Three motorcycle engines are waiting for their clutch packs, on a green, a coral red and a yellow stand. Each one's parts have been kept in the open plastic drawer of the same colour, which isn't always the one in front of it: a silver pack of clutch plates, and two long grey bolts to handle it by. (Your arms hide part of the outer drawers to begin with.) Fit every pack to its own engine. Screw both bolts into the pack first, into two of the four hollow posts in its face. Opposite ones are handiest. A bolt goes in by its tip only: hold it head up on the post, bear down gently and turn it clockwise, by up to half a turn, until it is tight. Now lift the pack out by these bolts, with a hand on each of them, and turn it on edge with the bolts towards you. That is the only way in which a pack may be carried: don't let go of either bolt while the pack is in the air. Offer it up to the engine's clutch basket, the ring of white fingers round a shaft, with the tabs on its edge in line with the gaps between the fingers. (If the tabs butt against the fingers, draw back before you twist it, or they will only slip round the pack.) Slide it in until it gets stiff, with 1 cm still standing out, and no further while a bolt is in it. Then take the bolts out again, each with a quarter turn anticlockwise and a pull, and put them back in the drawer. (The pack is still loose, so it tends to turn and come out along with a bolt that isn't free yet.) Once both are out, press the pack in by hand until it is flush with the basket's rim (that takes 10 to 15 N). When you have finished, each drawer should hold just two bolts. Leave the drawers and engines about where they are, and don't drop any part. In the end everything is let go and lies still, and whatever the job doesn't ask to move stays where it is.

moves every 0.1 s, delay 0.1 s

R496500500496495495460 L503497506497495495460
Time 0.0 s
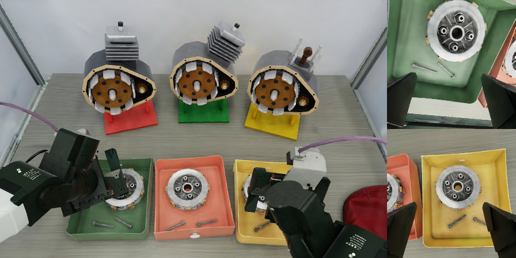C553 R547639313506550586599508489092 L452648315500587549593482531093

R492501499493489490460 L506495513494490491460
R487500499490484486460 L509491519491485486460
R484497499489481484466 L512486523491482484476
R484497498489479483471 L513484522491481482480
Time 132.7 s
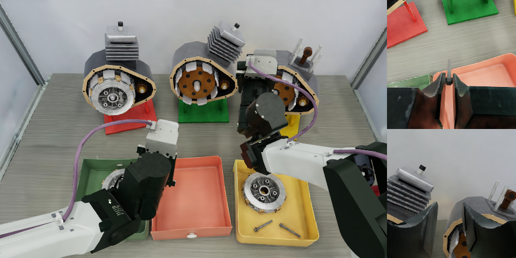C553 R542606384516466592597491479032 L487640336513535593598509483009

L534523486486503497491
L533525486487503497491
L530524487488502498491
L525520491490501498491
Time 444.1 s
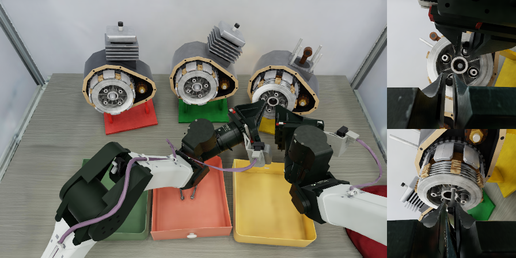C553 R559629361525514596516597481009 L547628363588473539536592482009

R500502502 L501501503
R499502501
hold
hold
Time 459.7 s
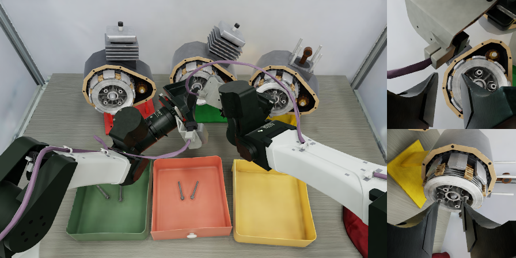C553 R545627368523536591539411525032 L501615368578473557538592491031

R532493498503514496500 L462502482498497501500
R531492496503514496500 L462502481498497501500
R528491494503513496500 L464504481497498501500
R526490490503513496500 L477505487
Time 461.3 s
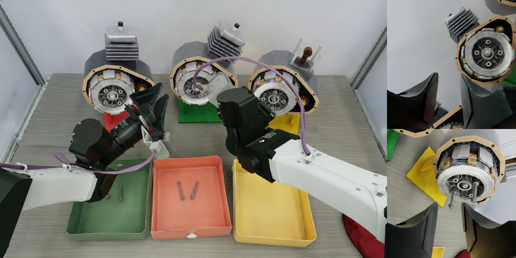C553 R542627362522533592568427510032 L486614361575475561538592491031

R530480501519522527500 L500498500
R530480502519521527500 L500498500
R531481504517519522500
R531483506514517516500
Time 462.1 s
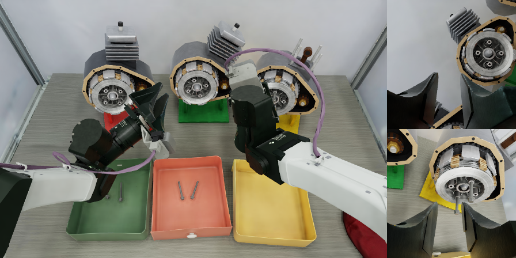C553 R544625364524525594588454490032 L486614361575474560538592492031

R526491503506512502500
R526492502505512501500
R526492502505512500500
R526492501504512500500
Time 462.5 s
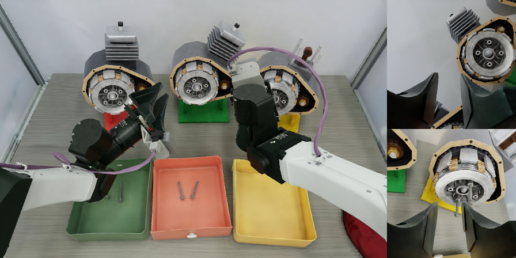C553 R544624365524524594589456489032 L486614361575474560538592492031

R525493500504512500500
R520495499503510499500
R513496497502508499500
R508498497501505499500
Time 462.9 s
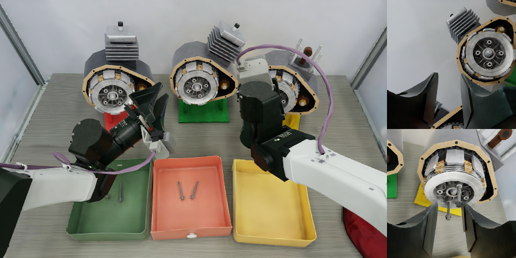C553 R549623366531521593588457481032 L486614361575474560538592492031

R505499497500503499500
R502500498
hold
hold
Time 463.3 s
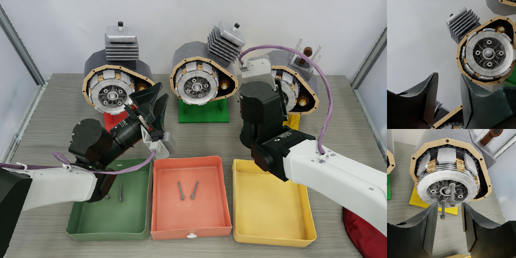C553 R551622365534521592587457478032 L486614361575474560538592492031

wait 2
R501502502500498500500
R503504504501497499500
R504505506502496499500
R504503509503495500500
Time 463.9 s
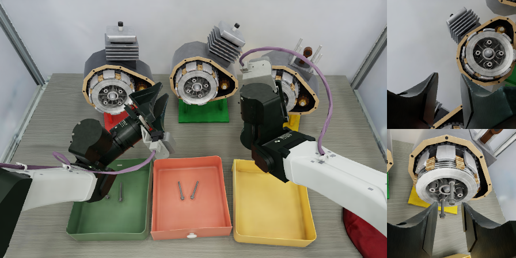C553 R552624365534521592587456477032 L486614361575474560538592492031

R502500511503495500500
R500500511504494500500
R499501510503494499500
R497502507502495499500
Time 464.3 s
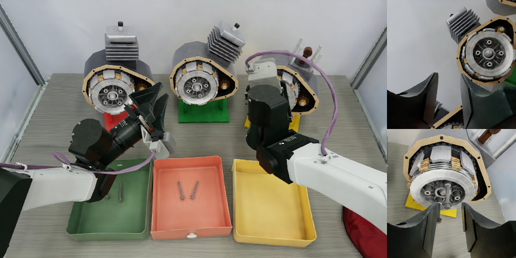C553 R554625367532518593588458478032 L486614361575474560538592492031

R496501506501496499500
R495500506500496499500
R496502505500496498500
R496502505499496498500
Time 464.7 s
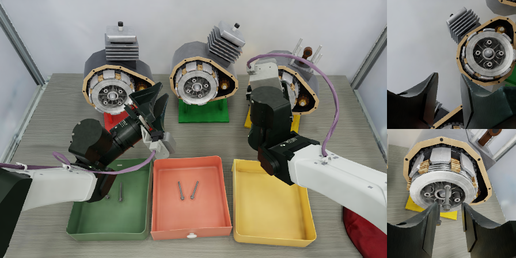C553 R554624367531517594588458478032 L486614361575474560538592492031

R497502504500497499500
R498504503
R499504502
R499504501
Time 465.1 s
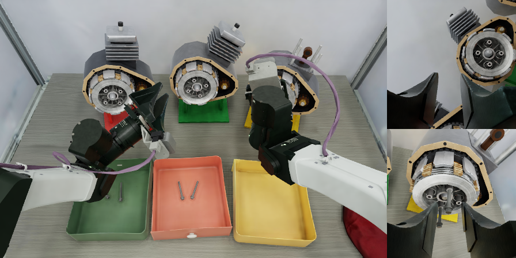C553 R553624368529516594589458480032 L486614361575474560538592492031

R500505500
R501503500
hold
hold
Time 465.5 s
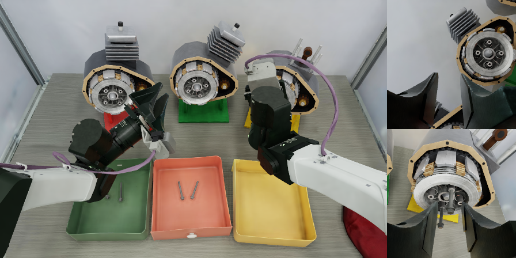C553 R553625368528517594588457481032 L486614361575474560538592492031

R500501499499501500468
R500501499499501500468
R500501499499501500480
R500501499499501500492
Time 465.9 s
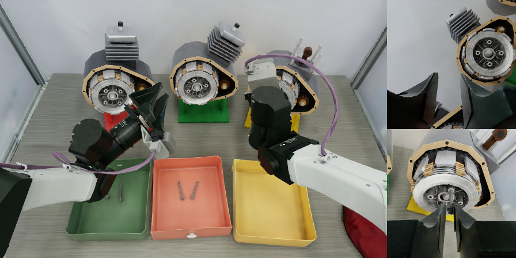C553 R553625368528517594588457481009 L486614361575474560538592492031

R500501499499501500492
R500501499499500499492
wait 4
R499501498497499492492
R497501497495497485492
R497501497494496478492
R498501497493496474492
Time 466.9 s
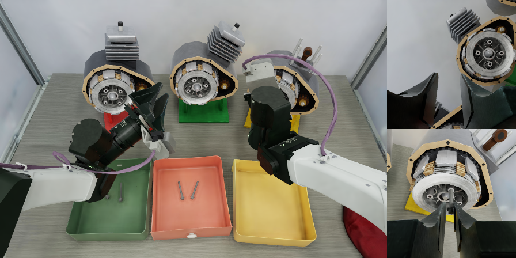C553 R553625368528517594586452483009 L486614361575474560538592492031

R499501498492496472492
R499501498492496471492
R499501498492496470492
R499501498492495470492
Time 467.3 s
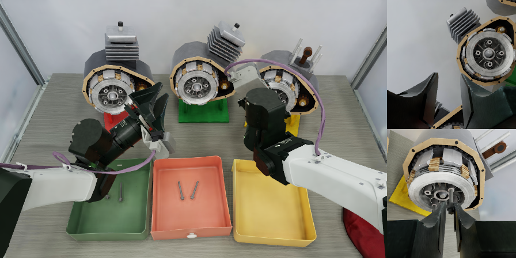C553 R553625368528517595573432491009 L486614361575474560538592492031

R499501499492495471492
R499501499492495471492
R499501500492495471492
R499502499493496471492
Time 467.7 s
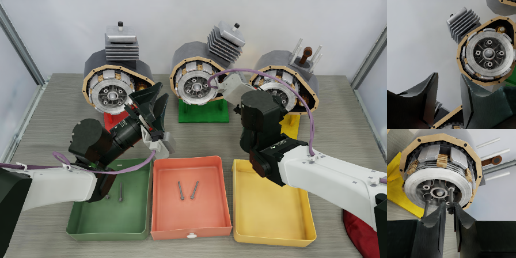C553 R553625368528518595553415500009 L486614361575474561538592492031

R499502499493495472492
R499501499493495472492
R499502498493495472492
R499502498493495472492
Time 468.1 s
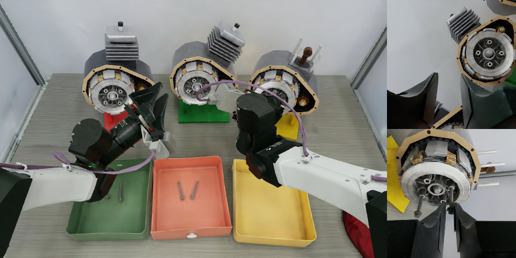C553 R553625368528518594529405510009 L486614361575474561538592492031

R499502497494494472492
R499502497494494472492
R499502497494494472492
R499502497493495472492
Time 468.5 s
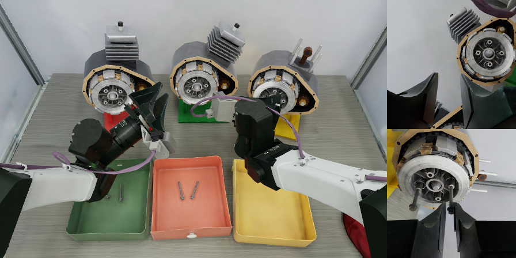C553 R553625367528518594503402518009 L486614361575474561538592492031

R499502497493495472492
R499502497493495472492
R499502497496496479492
R499502497498498487492
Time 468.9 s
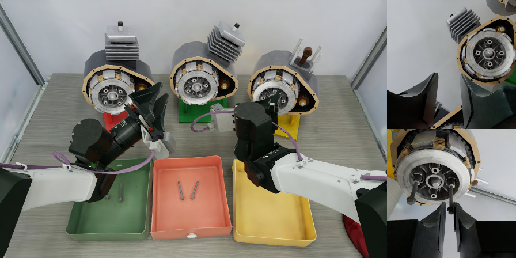C553 R553625367527519594474407526009 L486614361575474561538592492031

R499501497499499494492
R499502498500500497492
R499502497
R499502497
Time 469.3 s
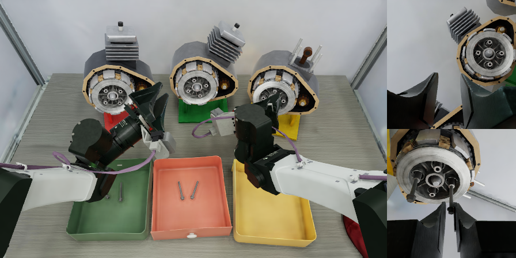C553 R553625367528519594469409527009 L486614361575474561538592492031

R499501498
R500501498
hold
hold
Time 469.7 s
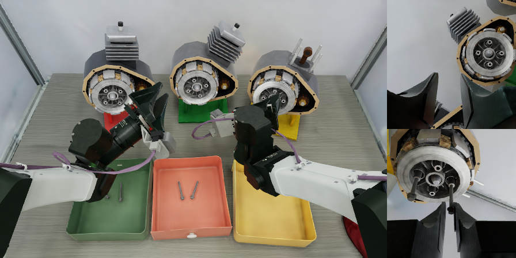C553 R553625367528518594469409526009 L486614361575474561538592492031

hold
hold
R498500494
R496499488
R495498482
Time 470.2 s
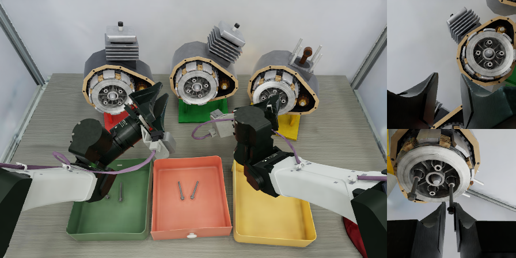C553 R553625366528517594469408526009 L486614361575474561538592492031

R494496479
R496492479497498506492
R497485479497498513492
R499487478494497519492
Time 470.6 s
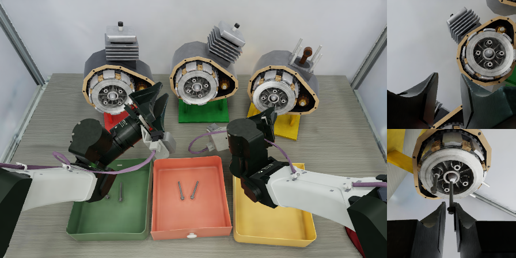C553 R551630360528523593466411532009 L486614361575474561538592492031

R499496477490496523492
R498508477485494525492
R496515476482493525492
R495518476481493526492
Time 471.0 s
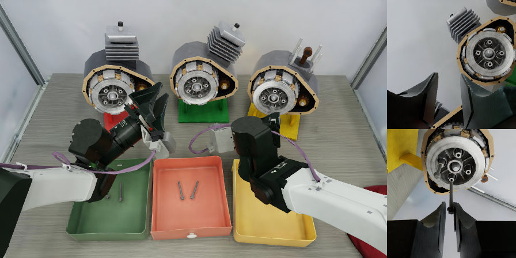C553 R551629354521534592481410538009 L486614361575474561538592492031

R495517475481493527492
R495515475481493527492
R496513475481494528492
R495512475481494528492
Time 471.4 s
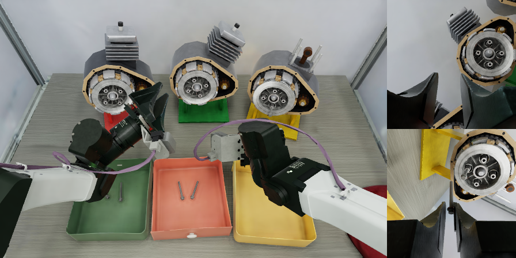C553 R550635347507553585497415553009 L486614361575474561538592492031

R493513474481493528492
R491513473481493528492
R490513472481493528492
R489512471481492528492
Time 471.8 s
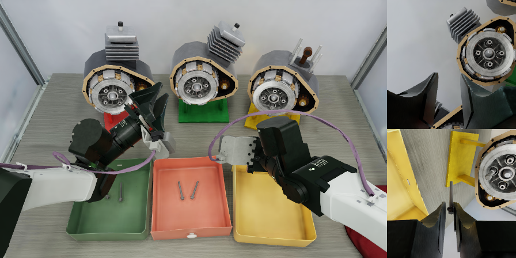C553 R551640340489568573514429569009 L486614361575474561538592492031

R489511471481492528492
R488510470481492528492
R486509470481492528492
R485508470481491528492
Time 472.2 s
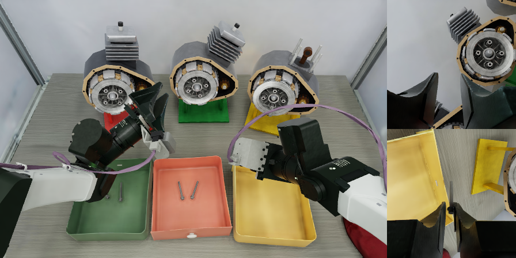C553 R551646333472575560525446580009 L486614361575474561538592492031

R484507469481491529492
R484505469482491529492
R483504468482491530492
R482503468482490530492
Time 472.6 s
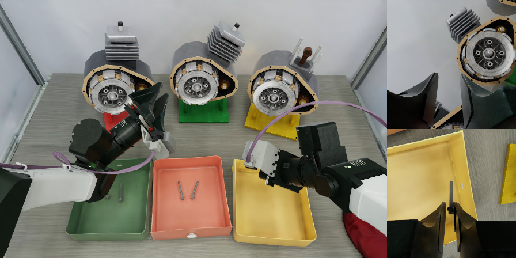C553 R551651327456577547531464588009 L486614361575474561538592492031

R482502469482490530492
R482505470483490529492
R483508471483490527492
R484513476488491522492
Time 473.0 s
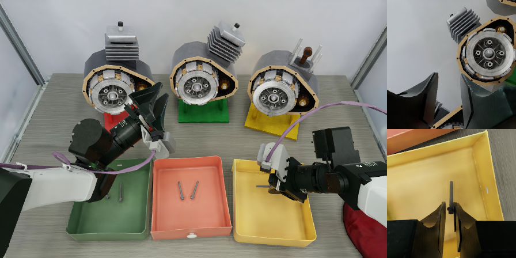C553 R550656319436570531533489594009 L486614361575474561538592492031

R485512483493492517492
R486510490497494513492
R488504498501495511492
R490500504504496510492
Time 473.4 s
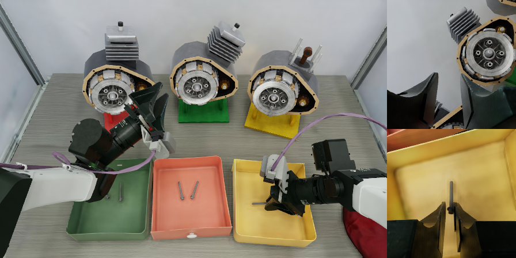C553 R548664314430568522531501595009 L486614361575474561538592492031

R491498504504497509492
R492498504504497508492
R492497504503497508492
R492497504503497508492
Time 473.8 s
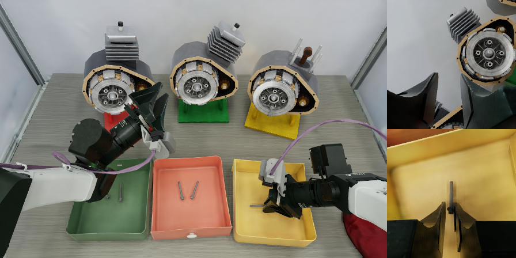C553 R548667314429567523531500595009 L486614361575474561538592492031

R492498503503497508492
R492496503503497508492
R492493503503497508492
R492489503503497508492
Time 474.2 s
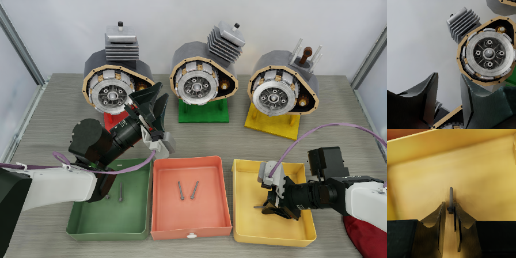C553 R548669314429567523530500595009 L486614361575474561538592492031

R493489502503497508492
R493489501502497508492
R493490501502498507492
R494492501501498505492
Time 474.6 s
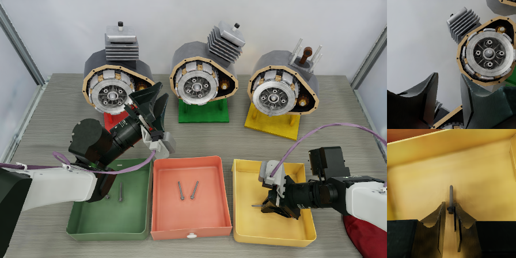C553 R547668315427564523530500596009 L486614361575474561538592492031

R495493501501498504492
R497495501
R498496501
R500498502
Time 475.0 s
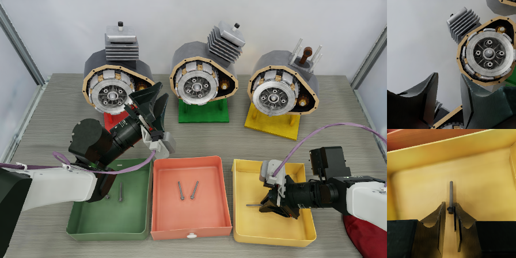C553 R546667315424561522528500596009 L486614361575474561538592492031

R501498502
R501498502
R501499502
hold
hold
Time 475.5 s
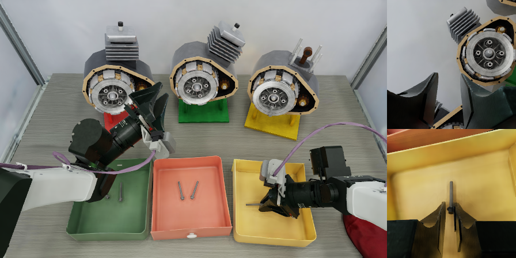C553 R546667315424561522528500596009 L486614361575474561538592492031

hold
hold
hold
R501501499500501499515
R501500500500501499515
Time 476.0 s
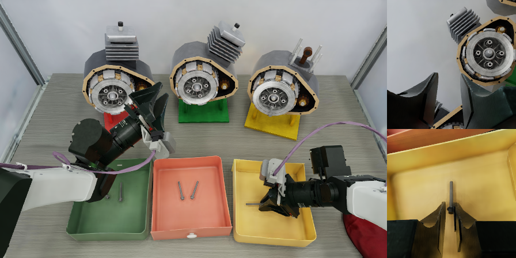C553 R546667315424561522528500596009 L486614361575474561538592492031

R501500500500501499513
hold
hold
hold
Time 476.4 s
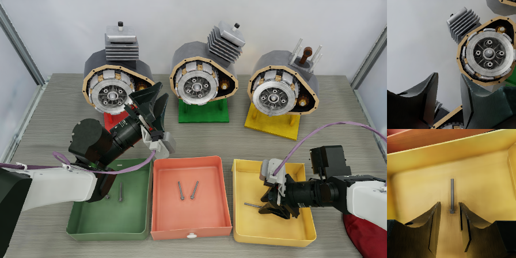C553 R546667315424561522528500596023 L486614361575474561538592492031

hold
hold
hold
R503491498
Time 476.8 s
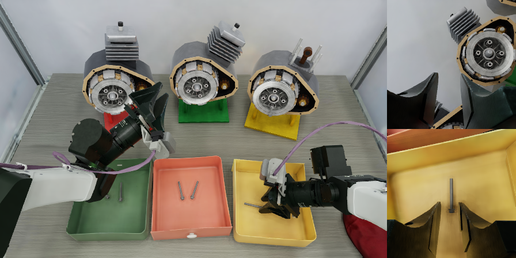C553 R546666315424561523528499596023 L486614361575474561538592492031

R506481497
R508471497
R510466498
R508469500501502500509
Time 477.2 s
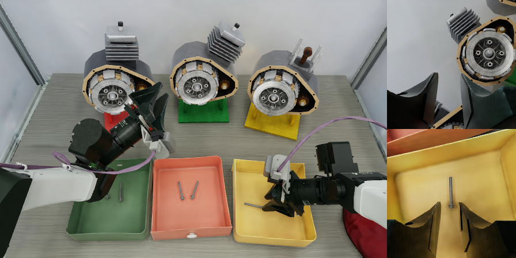C553 R548659316425561525530498595023 L486614361575474561538592492031

R506475499500504501509
R501482505502511501507
R499485513504517501500
R498487521507522501500
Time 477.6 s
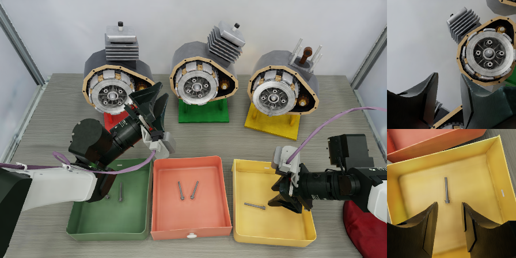C553 R550652317427560533538494592031 L486614361575474561538592492031

R497491525508525501500
R497492529509527501500
R499490532510528501500
R501487534511529501500
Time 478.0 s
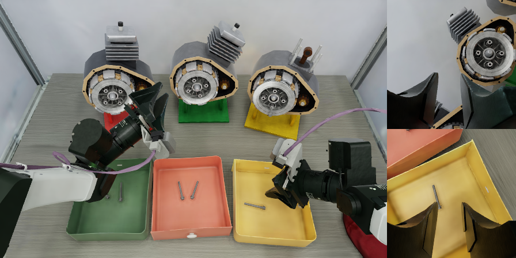C553 R549650321436558549554489583031 L486614361575474561538592492031

R502485536512530501500
R503484536513530501500
R504484535514531501500
R505484534514531501500
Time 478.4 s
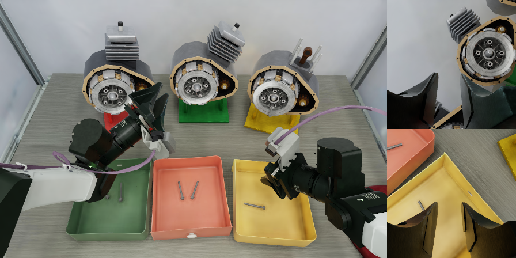C553 R548647328451554568572482567031 L486614361575474561538592492031

R506483534514531501500
R506484535514532501500
R507486535513532501500
R507483535514532501500
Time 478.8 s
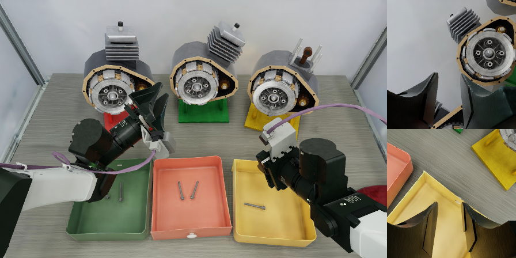C553 R547645335473548584587476543031 L486614361575474561538592492031

R507475537516532502500
R506470538518533502500
R505469536518533502500
R506472534518533502500
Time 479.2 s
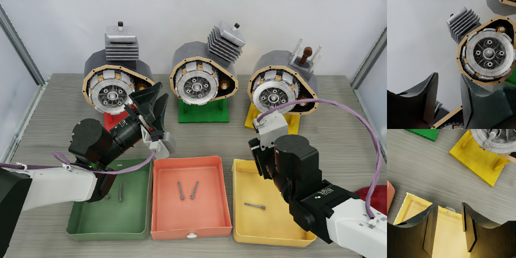C553 R547642342493541591594471520031 L486614361575474561538592492031

R507474532517532502500
R509476531517531502500
R509478530515529502500
R507483522513522502500
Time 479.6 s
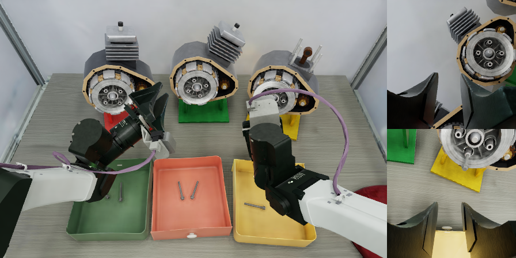C553 R547638351517530594595469492031 L486614361575474561538592492031

R508488519510515502500
R508493515507510501500
R507494516506507501500
R506495517505506501500
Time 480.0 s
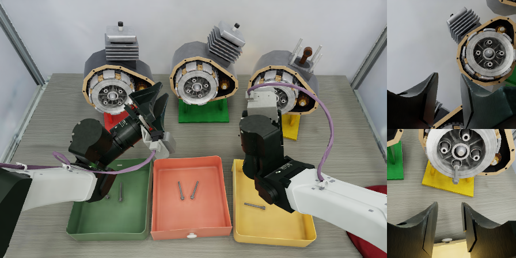C553 R549636355529525593593470479031 L486614361575474561538592492031

R507496516505505501500
R507497516504505501500
R506497515504504500500
R505497515504504500500
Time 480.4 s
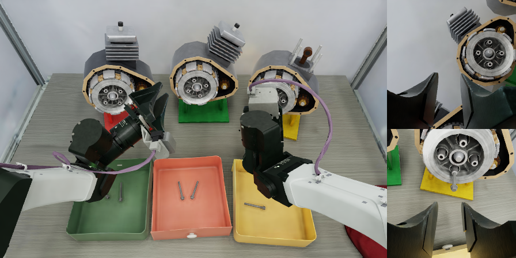C553 R550636359531524592593471476031 L486614361575474561538592492031

R504498513504503500500
R503498510503503500500
R502497508503502500500
R501496508503502500500
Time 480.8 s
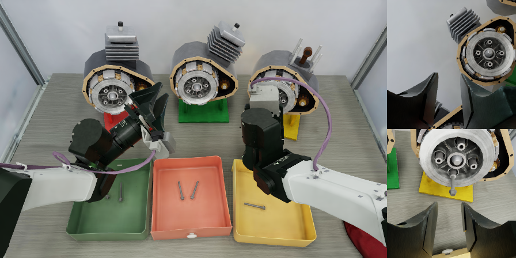C553 R551636360532523592593472475031 L486614361575474561538592492031

R501497507503502500500
R501497507503502500500
R502498506502502500500
R502498503
